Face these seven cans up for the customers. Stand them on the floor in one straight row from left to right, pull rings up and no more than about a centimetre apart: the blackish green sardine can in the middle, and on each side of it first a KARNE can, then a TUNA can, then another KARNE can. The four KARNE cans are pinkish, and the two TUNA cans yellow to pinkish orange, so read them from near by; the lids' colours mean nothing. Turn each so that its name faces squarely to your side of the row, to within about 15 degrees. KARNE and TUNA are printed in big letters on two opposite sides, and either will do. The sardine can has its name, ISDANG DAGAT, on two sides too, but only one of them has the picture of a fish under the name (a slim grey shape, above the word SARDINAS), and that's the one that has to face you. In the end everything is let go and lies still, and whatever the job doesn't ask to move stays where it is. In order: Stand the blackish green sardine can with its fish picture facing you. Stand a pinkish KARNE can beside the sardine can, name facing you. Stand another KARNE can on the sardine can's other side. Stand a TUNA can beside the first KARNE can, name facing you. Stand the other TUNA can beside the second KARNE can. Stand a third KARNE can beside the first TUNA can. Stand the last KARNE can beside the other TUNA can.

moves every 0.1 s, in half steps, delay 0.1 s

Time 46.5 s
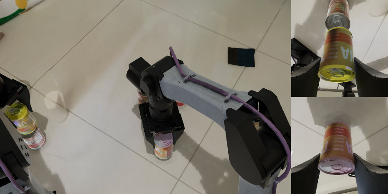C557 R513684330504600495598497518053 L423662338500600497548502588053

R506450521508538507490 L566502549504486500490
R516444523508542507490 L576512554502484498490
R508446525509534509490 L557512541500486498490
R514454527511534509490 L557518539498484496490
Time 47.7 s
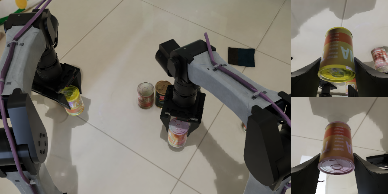C557 R524677337503600496596496473053 L452668354499600499540501592053

R531486518504534504490 L567520545500484498490
R536486525506538504490 L578520554500484498490
R526486522506530504490 L563512545502488498490
R522488522506530502490 L563512547502486496490
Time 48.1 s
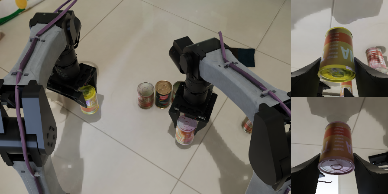C557 R530677339502600495591496460053 L462672359498600497537504593053

R524488528506532502490 L568512549504486496490
R531488535506538502490 L582518557502486496490
R524488530506532502490 L567514543500490498490
R525490538506536502490 L567516543502488498490
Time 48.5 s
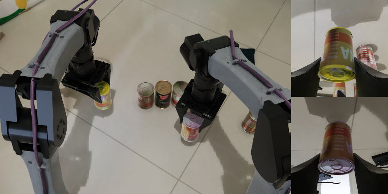C557 R534678342502600495585495448053 L471675364498600497533503594053

R528492548506542502490 L571518548502486496490
R526492548506538502490 L563516541502488496490
R525492560506542502490 L553524534502490496490
R525492568508548503490 L544526530502490496490
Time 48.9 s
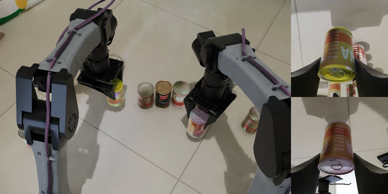C557 R539678345502600494575495435053 L479679369498600497530503595053

R530492581508556503490 L536524525502492496490
R530492583506558502490 L529526516500494498490
R523492586506560502490 L521518512
R518494584506560502490 L518514505
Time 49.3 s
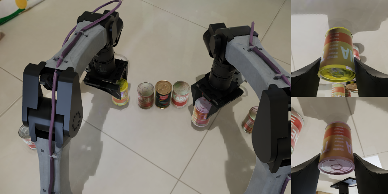C557 R544679357501600496555496417053 L482682372498600500527501596053

R514494577504558502490 L516514501
R513494569504554502490 L516514501
R511494561504546502490 L516514501
R509492543504534502490 L516514501
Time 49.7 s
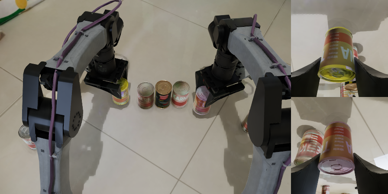C557 R545680367501600496534496406053 L482682372498600500526501597053

R507496535504530502490 L516514501
R507500533504528502490 L514510501
R507502535504528502490 L508502505
R509502535504526502490 L506498504
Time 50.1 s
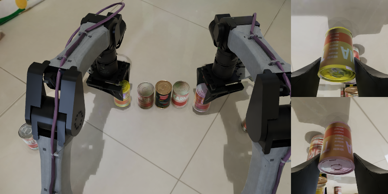C557 R546682368501600495525495403053 L484684372498600498526503596053

R507498533506522502490 L506498504
R508498531506520502490 L506498504
R506500527506520502490 L506498504
R506506525506522502490 L506498504
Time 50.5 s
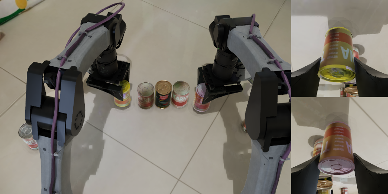C557 R546683370501600495518495402053 L484684372498600498526503597053

R506504521504518502490 L506498504
R507504513502514502490 L506498504
R508504507500510502490 L506498504
R508504507500510502490 L506498504
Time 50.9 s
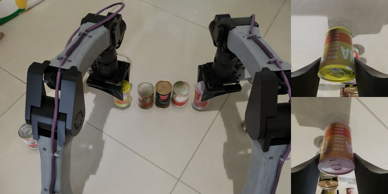C557 R546683372500600497513497401053 L484684372498600498526503597053

R508504507500508502490 L506496504
R508502507500508502490 L506496504
R508502507500508502490 L506496504
R508504507500508502490 L506494504
R508502507500508502490 L506496504
R508502507500508502490 L504494504
R508502507500508502490 L504494504
R508502507500508502490 L504494504
R508502507500508502490 L504494504
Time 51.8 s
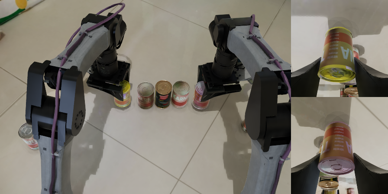C557 R546683372500600497513497401053 L484685372498600497526503597053

R508502507500506502490 L504494504
R504502504 L504496504
R500502504 L502496504
R498500504 L502496502
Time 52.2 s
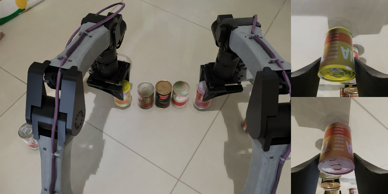C557 R547684372500600497510497401053 L484684372498600498526503597053

R498500504 L502496502
R498500504 L502496502
R498500504 L502496502
R498500504 L502496502
R498500504 L502496502
R498500504 L502498502
R498500504
R498500504
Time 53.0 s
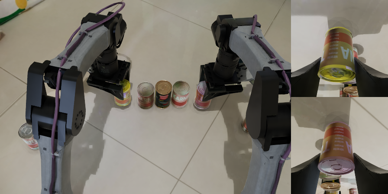C557 R547684372500600497510497401053 L484684372498600498526502597053

R498498504
R498498504
R498496504
R492502505 L506504502
R485504507 L512510503
R481508509500502502490 L518516503
R479510508 L516518501
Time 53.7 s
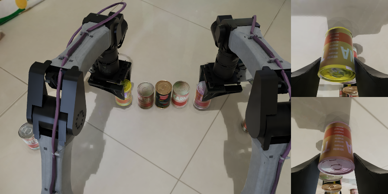C557 R547685373500600497509497400053 L485685373498600499526502597053

R481506509 L512516501
R479504508 L508516501
R475502508 L506518498
R475504506 L504518496
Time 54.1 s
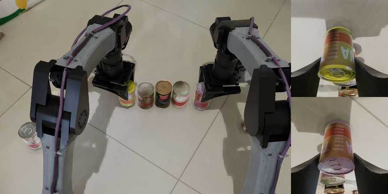C557 R547687374500600496507496400053 L487687374498600499526501597053

R476504504 L502520494
R478504502 L501522492
R480502502 L499522488494500502490
R482502499 L497520486492500501490
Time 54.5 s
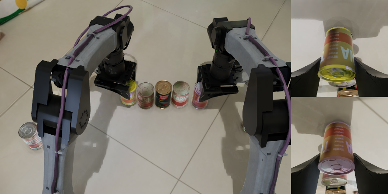C557 R546688374500600497507497400053 L489687375499600501526499597053

R484500497 L497518486492500501490
R484500497 L497516486494500502490
R484500497 L497514486
R484500497 L495512486
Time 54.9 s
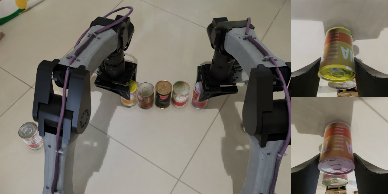C557 R545688375500600497507497400053 L489688375499600500526500597053

R484500497 L495512488
R484500497 L495512486
R484500497 L495512486
R486500497 L495512486
R492500499 L495512486
L495512486
L495512486
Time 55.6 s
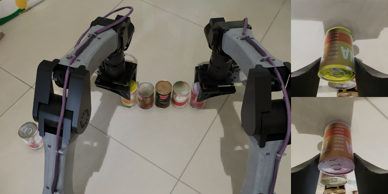C557 R544688374500600497508497400053 L489688375499600500526500597053

L495512486
L495510488
L497506492
L498502496
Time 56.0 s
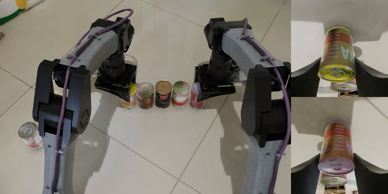C557 R544688374500600497508497400053 L489690374498600499526502597053

L498502496
L498502496
hold
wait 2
R500500500502502500531 L498498498500500500532
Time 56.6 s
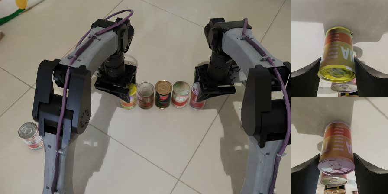C557 R544688374500600497508497400053 L488690373498600498526502597053

R500500500502502500531 L498500498500500500532
R500500500500502500527 L498500498500500500527
hold
hold
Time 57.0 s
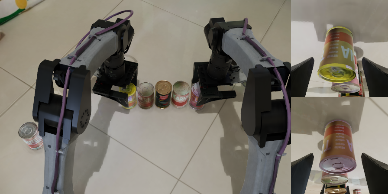C557 R543688375499600497507497400083 L489690373498600498526502597084

hold
L498496502
R504468506504500498500 L499464508504500498500
R501434512506500498500 L503430514506500498500
R503408514508488499500 L497392516508502497500
R505400512510478499500 L493370517512504497500
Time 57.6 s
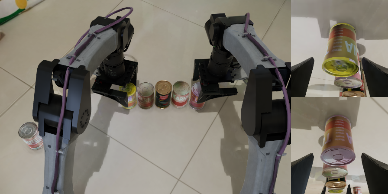C557 R543682375499600497507497400083 L489685372498600496526504596084

R518430499506468498500 L466404499510508497500
R533460491504464498500 L443440490510510499500
R544480479500462496500 L422464476506510498500
R554486476502460496500 L415476463504512500500
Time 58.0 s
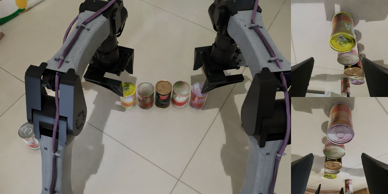C557 R543672375498600499521500402083 L484673371500600499528501596084

R560486475502460498500 L415482461504514500500
R563486467502460498500 L417486459504516502500
R546484472502470498500 L444488472504514500500
R544480471504470498500 L444490472502514502500
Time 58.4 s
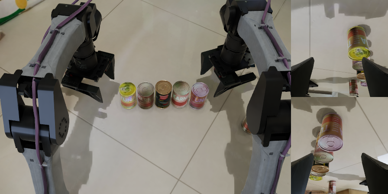C557 R551673372499600497537498407083 L471671365500600499531501595084

R547482470504468498500 L436492467502516502500
R557484464504464498500 L419492462502514502500
R546484474504472498500 L438488473504512500500
R544484473506470498500 L440488471504514500500
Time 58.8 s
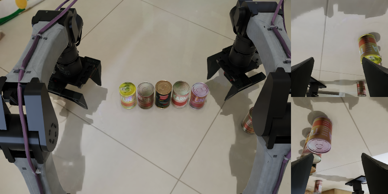C557 R556672369499600496550498413083 L461671360500600498534502594084

R546486472506468498500 L436492467504516502500
R555484466504464498500 L421492460502516502500
R544484475506472498500 L442490471504512502500
R544484473506470498500 L442490471504514502500
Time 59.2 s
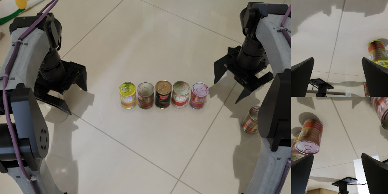C557 R562672366498600496561498421083 L451671355501600498537502593084

R547486470504468498500 L434494467502516502500
R555486466504464498500 L419494460502516502500
R544486473504474496500 L440494469504514502500
R542486473506470496500 L444492470504516502500
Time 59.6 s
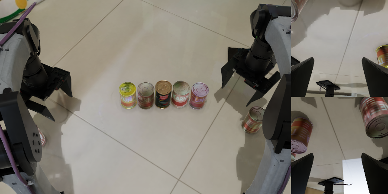C557 R567672363498600496572498430083 L441671350501600498541502591084

R547488470506468496500 L437492465502516502500
R557488466504466496500 L423494460502514502500
R546486472504474498500 L444494470502514502500
R546488472504470498500 L454496470502514502500
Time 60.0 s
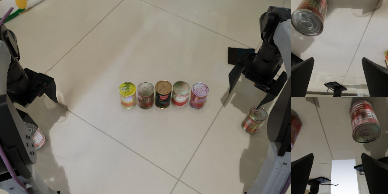C557 R574672359498600496581499442083 L430671344501600498544501590084

R545490469504468496500 L456498472502514502500
R547490470504468496500 L452498472502512502500
R540490473504472496500 L460496479502510502500
R536496477504474496500 L469502484502510502500
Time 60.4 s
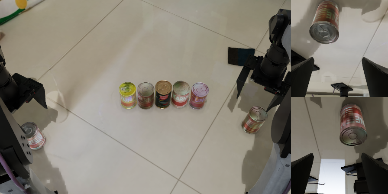C557 R578672357498600496588500452083 L424672341502600498547501588084

R532502478504478496500 L475506486502510502500
R528504478504480496500 L479508484500508502500
R526502478502482498500 L481506486500506502500
R521496482504486496500 L485502491
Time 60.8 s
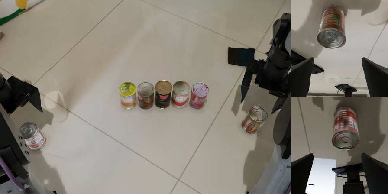C557 R581674355498600496592500462083 L421673339502600498550501587084

R519498485504488496500 L489506493
R515500485504488496500 L490510493
R513504485502488498500 L491512491500504502500
R513500487502492496500 L490506493
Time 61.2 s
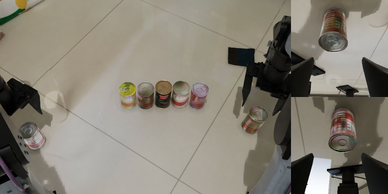C557 R582676354498600496594501467083 L421675339502600498551501586084

R513494489504494496500 L492500493
R513492489504496496500 L492498495
R511492487 L492498495
R511490489 L490496495
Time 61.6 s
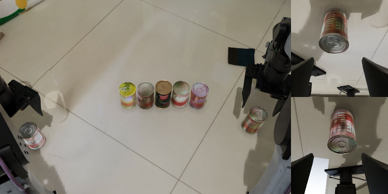C557 R582677354498600496595501470083 L421676338502600498551501586084

R511490489 L490496495
R511490489 L492496495
R511488489 L492496495
R511488489 L492496495
R511488491 L490496495
R511488489 L490496495
R511488489 L492496497
R511488491 L494496498
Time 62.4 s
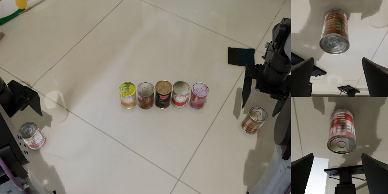C557 R582677354498600495595501470083 L421676338502600498552501586084

R511488489 L494496498
R511488489 L494496498
R511488491 L494496498
R511488489 L494496498
R511488489 L494496498
R511488489 L494496498
R511488489 L496498498
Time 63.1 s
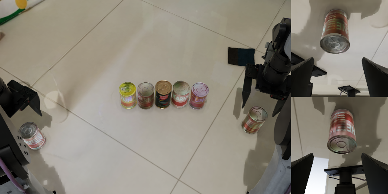C557 R582677354498600495595501470083 L420676338502600499552500585084

R511488489 L496498500
R511490493
R510496495
R506502496
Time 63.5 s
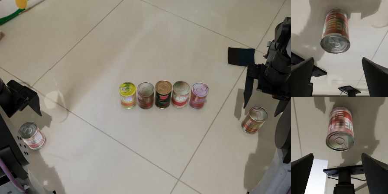C557 R583675353499600498596500471083 L420676338501600499552500585084

R504504496
R504502498
R504502498
R504502498
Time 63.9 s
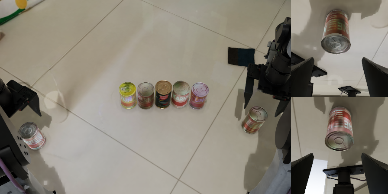C557 R583675353499600498596500471083 L420676338501600498552501585084

R504502498
R504516496500492500500 L498514498500498500500
R506530496500484500500 L496528494500494500500
R505550492498478500500 L497552490500492500500
R505560492498476500500 L501564486498490498500
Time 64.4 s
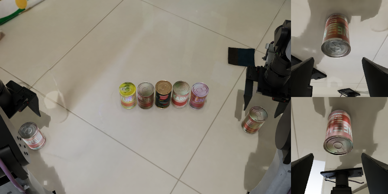C557 R583679353499600499597500475083 L419678338500600500551500586084

R503560490496476500500 L505562488496490498500
R501554492496478500500 L507554490496490498500
R498540494496484500492 L509542493496492498492
R496530494494490502492 L509532493494494496492
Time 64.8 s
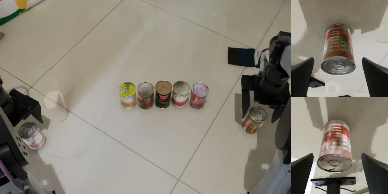C557 R584688352500600500599500486081 L418687337499600501549500587081

R496520496494494502460 L507524492494496496460
R496516498494496502460 L506518494494496496460
R496516498494498502460 L506518494494496496460
R498516498494498502460 L507518492494496496460
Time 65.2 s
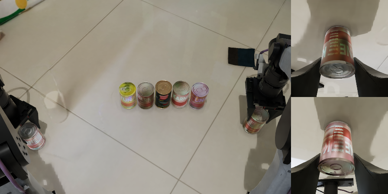C557 R584688352500600500599500487053 L418688337499600501548499588053

R496516498494498502460 L507518492494496496460
R496516498494498502460 L507518492494496496460
R496496498494504502490 L509492493494496496490
R496474498494508502490 L508468495494494496490
R494462504496520502490 L527456514496492498490
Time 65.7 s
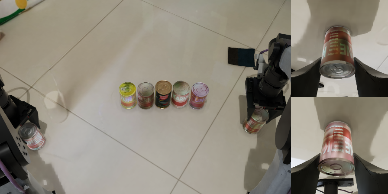C557 R584688351499600498599500487053 L419688336500600499548501588053

R497456518502532498490 L539446545504490502490
R496462524504536498490 L544452556508490503490
R490470523504538498490 L558466559506488500490
R484476527502540498490 L565476561506486500490
